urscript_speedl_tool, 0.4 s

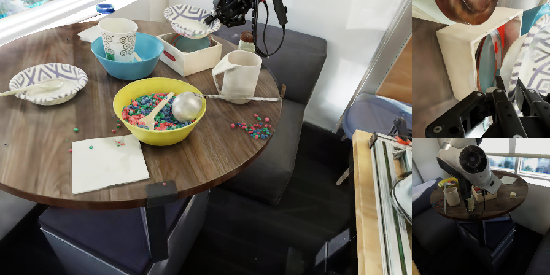R 41 275 771, -74 61 -26, -53 -78 -31, 14. Camera 382, 7 67 74, 100 -10 0

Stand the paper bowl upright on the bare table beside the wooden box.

speedl(in_tool([-0.038, -0.067, -0.110, 0.05, 0.14, 0.00]), a=5)
rq_move(210)
